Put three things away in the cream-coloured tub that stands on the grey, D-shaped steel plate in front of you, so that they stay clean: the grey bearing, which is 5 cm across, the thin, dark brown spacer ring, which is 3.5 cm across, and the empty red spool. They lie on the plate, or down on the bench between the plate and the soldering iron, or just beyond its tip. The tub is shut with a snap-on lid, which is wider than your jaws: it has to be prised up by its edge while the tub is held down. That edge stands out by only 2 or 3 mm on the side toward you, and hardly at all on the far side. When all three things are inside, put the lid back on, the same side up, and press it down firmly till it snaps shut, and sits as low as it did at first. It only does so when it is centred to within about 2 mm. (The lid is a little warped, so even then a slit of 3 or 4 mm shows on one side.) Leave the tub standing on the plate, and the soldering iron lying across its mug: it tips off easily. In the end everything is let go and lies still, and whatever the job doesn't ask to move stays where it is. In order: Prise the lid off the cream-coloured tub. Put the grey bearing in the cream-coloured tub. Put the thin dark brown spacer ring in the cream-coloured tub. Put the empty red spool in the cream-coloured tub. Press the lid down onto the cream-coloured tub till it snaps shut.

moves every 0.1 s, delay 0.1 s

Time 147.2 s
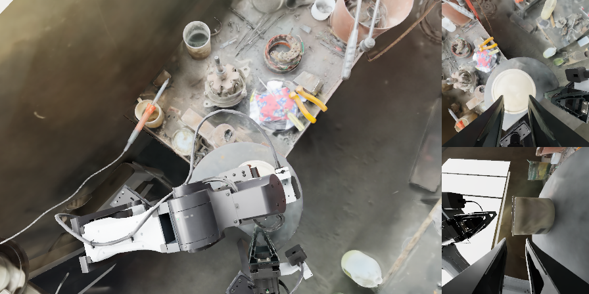C584 R524677222488491599508599510032 L523658246547587514528500404039

hold
hold
hold
hold
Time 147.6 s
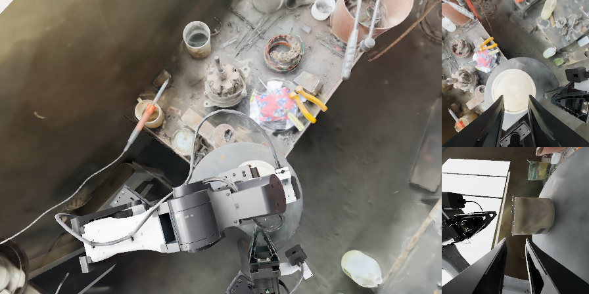C584 R524677222488491599508599510032 L523658246547587514528500404039

hold
hold
hold
hold
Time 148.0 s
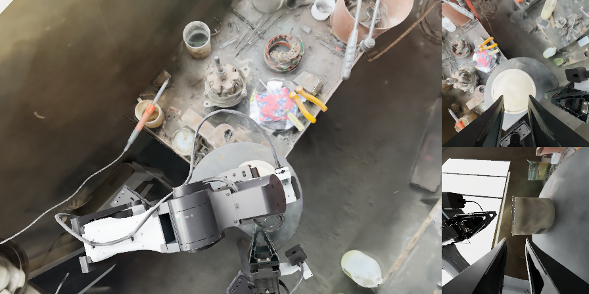C584 R524677222488491599508599510032 L523658246547587514528500404039

done
